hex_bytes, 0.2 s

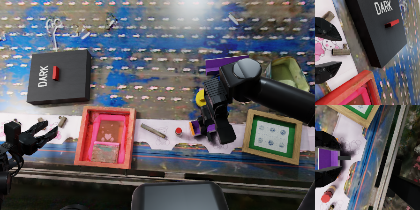R 136 886 159, 5 97 -25, -98 0 -22, 38. L -546 948 199, 30 70 65, 91 0 -42, 50. Camera 1015, -8 95 29, 100 8 0

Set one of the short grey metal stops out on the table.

8008008008008008009D879C81891F800800800876
